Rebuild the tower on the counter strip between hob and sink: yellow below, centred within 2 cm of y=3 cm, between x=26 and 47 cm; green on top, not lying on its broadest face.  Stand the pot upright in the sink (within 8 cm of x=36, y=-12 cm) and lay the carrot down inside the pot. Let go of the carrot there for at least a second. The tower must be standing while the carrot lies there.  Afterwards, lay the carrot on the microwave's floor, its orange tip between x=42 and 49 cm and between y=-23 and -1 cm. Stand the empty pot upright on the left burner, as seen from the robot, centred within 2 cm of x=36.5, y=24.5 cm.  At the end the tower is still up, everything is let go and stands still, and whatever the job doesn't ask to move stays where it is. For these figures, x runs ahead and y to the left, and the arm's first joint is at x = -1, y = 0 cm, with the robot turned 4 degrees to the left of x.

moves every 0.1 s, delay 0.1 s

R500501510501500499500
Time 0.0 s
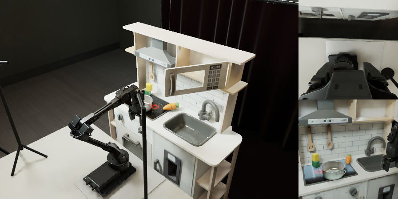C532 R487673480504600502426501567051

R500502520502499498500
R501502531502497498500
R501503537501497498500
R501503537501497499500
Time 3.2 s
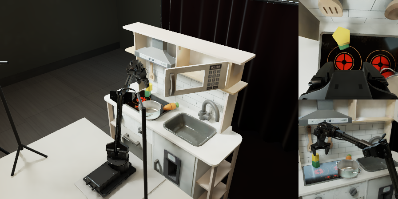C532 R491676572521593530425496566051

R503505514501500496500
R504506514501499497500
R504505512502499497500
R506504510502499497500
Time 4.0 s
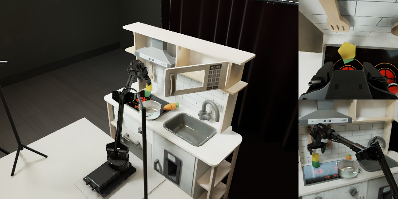C532 R494677579526590535424497565051

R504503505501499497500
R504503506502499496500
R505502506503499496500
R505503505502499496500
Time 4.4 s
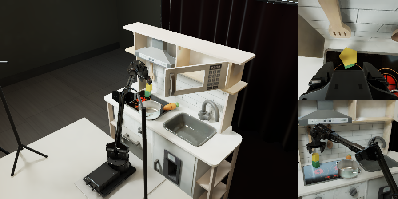C532 R495677581529587539424496564051

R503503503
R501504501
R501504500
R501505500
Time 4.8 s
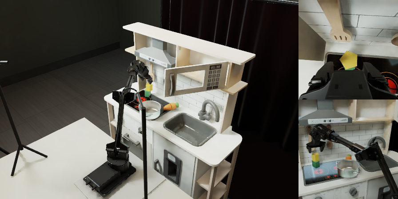C532 R496676582530586541423496564051

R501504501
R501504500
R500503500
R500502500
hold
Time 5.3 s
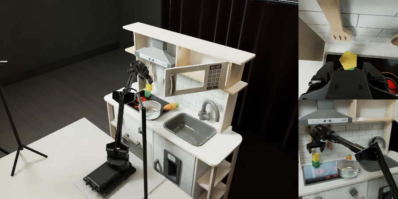C532 R496677582531586541423497564051

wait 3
R501506503499500501500
R503511506
R504515507499501502500
R505514508
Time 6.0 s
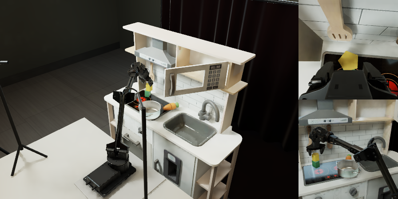C532 R497682583531587538423499564051

R506511508500501501500
R504511507499501502500
R502507503499501502477
R501502501500501501477
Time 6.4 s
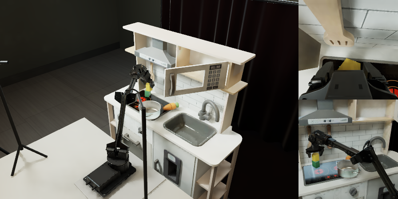C532 R499686586531587538423499564047

R500498500500500501486
R500497499500500501491
R500498499500501501491
R500498499500501501491
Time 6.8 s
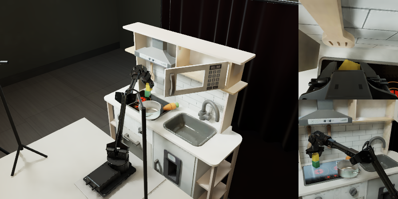C532 R499686587531587538423500564038

R499491497
R499485494
R498483494
R499484495
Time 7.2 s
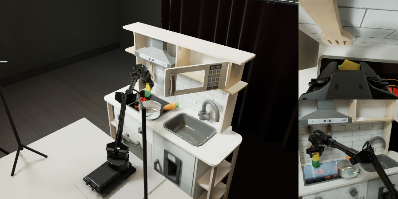C532 R499685585530588535424500565038

R499487497
R499493498
R499497499
R500497499
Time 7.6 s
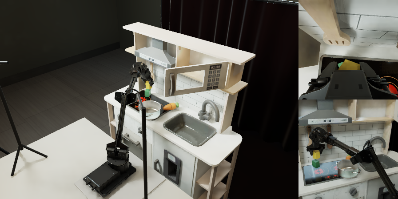C532 R499682584531588536424500565038

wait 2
R506499491500507500490
R513501483500515500490
R520499475501517500490
R524498471501515499490
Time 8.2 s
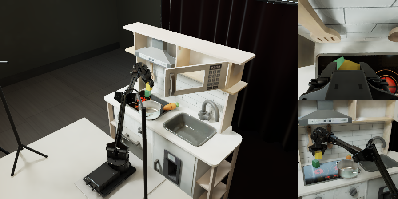C532 R501682580532589531432499573038

R526496469502514498490
R526496469502513498490
R525497469502512499490
R525497469502513498490
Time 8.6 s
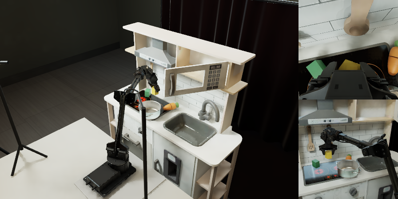C532 R511683567538589524449499586038

R517497479501509498490
R515498479501509499490
R517500473501512499490
R520499470501513498490
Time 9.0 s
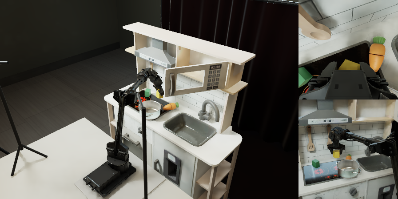C532 R517683557541590518462499592038

R521498468501514498490
R519498467501516498490
R513499475501512498490
R511498476501513498490
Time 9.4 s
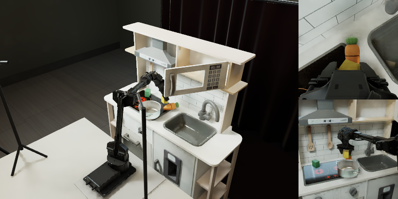C532 R523683546544589510479499598038

R511500471501516499490
R508499469500519499490
R504498469500520499490
R499505476499515499490
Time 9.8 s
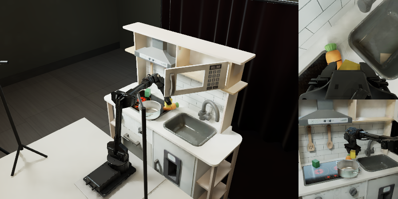C532 R527683536546589502502497600038

R498512482499510499490
R499516490499505499490
R501517497
R502515500
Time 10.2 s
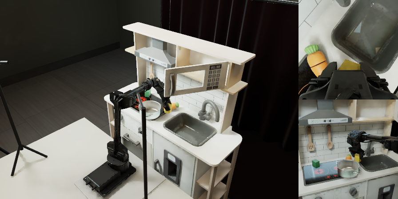C532 R526689530545589494515499599038

R501516500
R502515500
R502514500
R502513500
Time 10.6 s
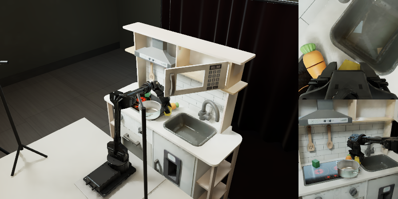C532 R526693530546589495515498599038

R502513500
R501512500
R501511501
R501510501
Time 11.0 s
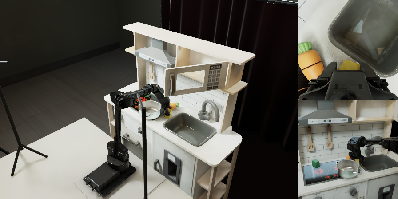C532 R526696529546589495515498599038

R502509500
R501508500500499500514
R500507500500499500511
R500506499499500500508
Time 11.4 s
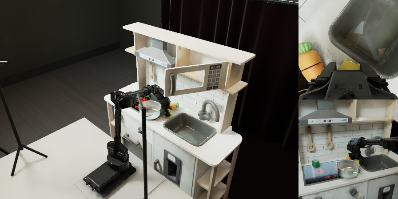C532 R526697530547588496515497599044

R501504500
R501504501
R501503500
R500497500
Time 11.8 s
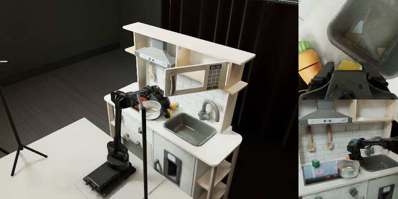C532 R526698530546589495515498599048

R500491500501500499500
R500492500
R500496500
R500497500
R500497500
R500497501
R500497500
R500498500
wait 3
R497490500
R494480501
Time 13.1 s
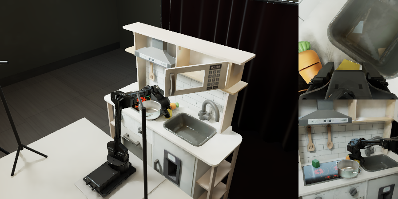C532 R526697529546589494516499599048

R492466504
R491458506500499500500
R495462515501493500500
R501469522502487500500
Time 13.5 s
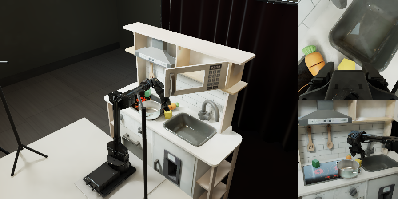C532 R525683530547588494513499599048

R498482529501485500500
R492490535500486500500
R491499528499490501500
R487503528500490501500
